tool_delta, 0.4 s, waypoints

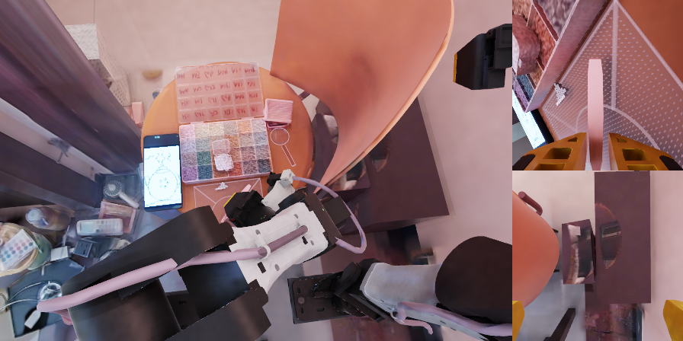R 333 319 253, -6 88 47, 99 1 10, 94. L -9 604 122, -50 75 44, 60 66 -45, 13. Camera 625, 5 95 31, 100 -5 0

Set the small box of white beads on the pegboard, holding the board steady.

R500500500 L503511485497500499501
